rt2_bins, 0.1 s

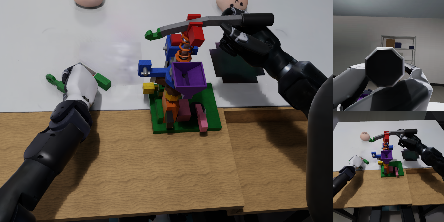R 517 -20 352, -9 91 41, 100 7 6, 9, tips -4 100 166, -3 130 182, -16 93 120, -33 96 122, -55 97 120. L 586 278 30, 39 55 -74, 81 -59 -1, 37, tips 0 108 159, -1 167 168, 8 104 106, 27 105 107, 46 109 110. Camera 3 195 849, 53 -16 -83, -9 -99 13

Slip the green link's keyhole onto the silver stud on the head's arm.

0 128 128 128 128 128 128 255 128 128 128 128 128 128 128 128 128 128 128 128 128 128 128 129 130 126 128 128 128 135 128 128 128 128 128 128 128 128 128 128 128 128 128 128 128
